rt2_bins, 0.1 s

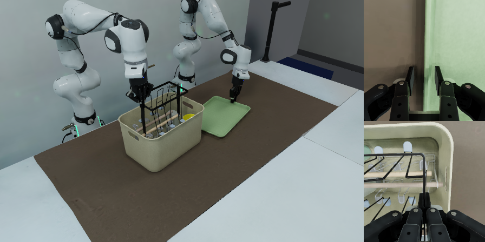R 533 -348 315, 1 5 -100, 6 -100 -5, 4. L 466 382 23, 3 -20 -98, 23 -95 20, 33. Camera 1403 -896 935, -61 55 -57, 67 75 0

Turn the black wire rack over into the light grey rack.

0 128 128 115 128 128 128 255 128 128 128 128 128 128 157
